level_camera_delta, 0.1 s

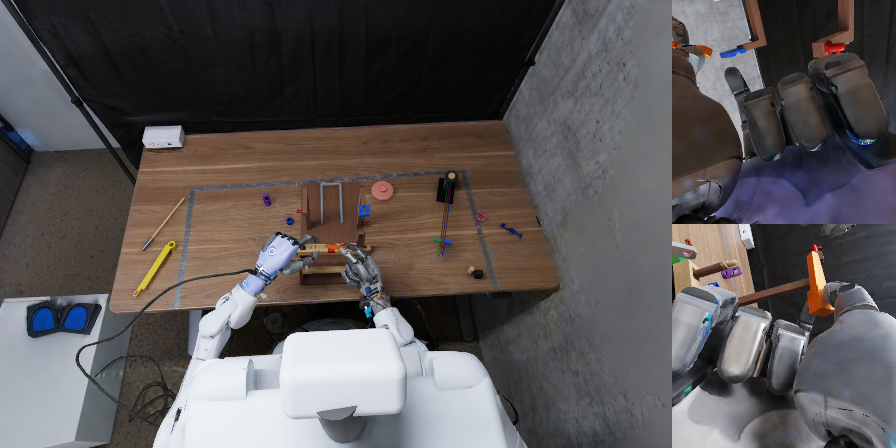R 24 1088 524, -84 -36 41, -3 -72 -69, 11, tips -56 -156 233, -54 -174 233, -27 -148 136, -6 -149 133, 15 -156 127. L -49 1074 519, 71 53 45, 3 -67 74, 21, tips -53 156 228, -51 185 228, -23 156 128, -5 159 123, 14 165 116. Camera 1304, 0 87 48, 100 0 0

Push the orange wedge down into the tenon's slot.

R500500500500500500489t500500500m500500500 L479497502496499503503t500500500i500500500r500500500
